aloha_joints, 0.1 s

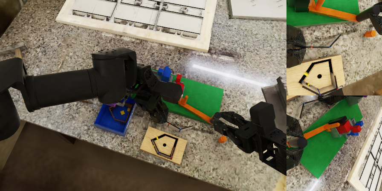R joints -18 -50 26 -121 -48 53 7, 479 -131 92, 52 54 -66, 71 -70 -1, 22. L joints -72 39 -89 -93 23 29 -57, 441 43 40, -13 -45 -88, -97 26 2, 4. Camera 168 42 796, 41 12 -90, 27 -96 0
[-1.260, 0.675, -1.559, -1.617, 0.397, 0.498, -0.992, 0.04, -0.319, -0.870, 0.458, -2.112, -0.841, 0.928, 0.128, 0.23]

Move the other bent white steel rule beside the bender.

[-1.325, 0.686, -1.523, -1.687, 0.435, 0.596, -1.012, 0.00, -0.321, -0.870, 0.457, -2.108, -0.840, 0.931, 0.124, 0.00]
